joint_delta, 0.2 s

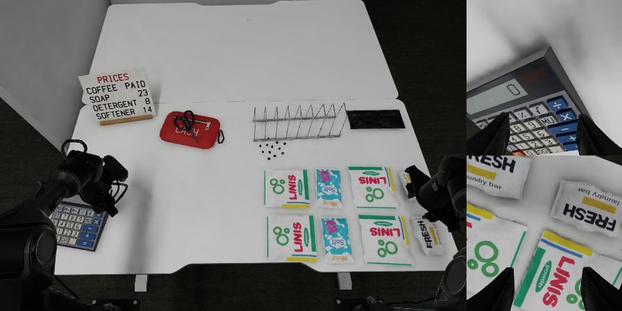R joints -26 89 -57 -11 54 51, 258 -471 143, 7 -21 -98, -94 -33 0, 51. L joints 5 100 -56 20 51 32, 294 390 87, -1 29 -96, -65 -73 -21, 52. Camera 14 -7 861, 48 2 -88, 0 -100 -2

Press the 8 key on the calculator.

R500500500500500500501 L561522506554477472500
